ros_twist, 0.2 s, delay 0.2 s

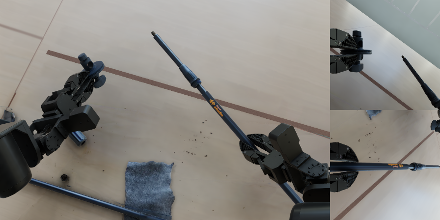R 426 -224 93, 42 52 -74, 78 -63 1, 20. L 493 231 140, 89 -9 -45, -42 -55 -72, 10. Camera 178 -55 1007, 30 7 -95, 22 -98 0

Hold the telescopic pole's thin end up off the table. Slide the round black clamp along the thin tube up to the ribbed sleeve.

right_twist: {linear: {x: -0.011, y: 0.025, z: 0.001}, angular: {x: -0.03, y: 0.03, z: 0.05}}
right_gripper: {position: 0.000}
left_twist: {linear: {x: 0.091, y: -0.015, z: 0.008}, angular: {x: 0.58, y: 0.05, z: -0.39}}
left_gripper: {position: 0.000}
